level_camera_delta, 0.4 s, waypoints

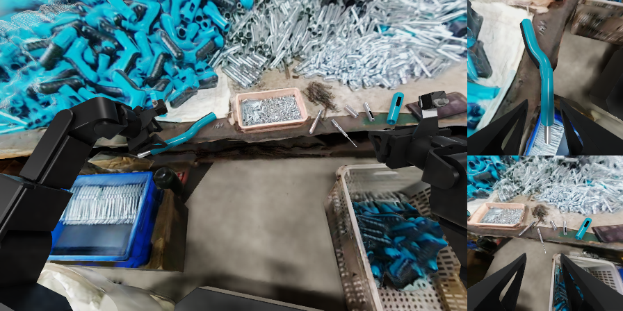R 300 420 283, -13 55 82, 99 1 15, 56. L -247 496 355, 37 89 27, 36 13 -92, 51. Camera 1149, -7 86 50, 100 8 0

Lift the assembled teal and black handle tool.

R505499499500501498501 L499537498498500502501
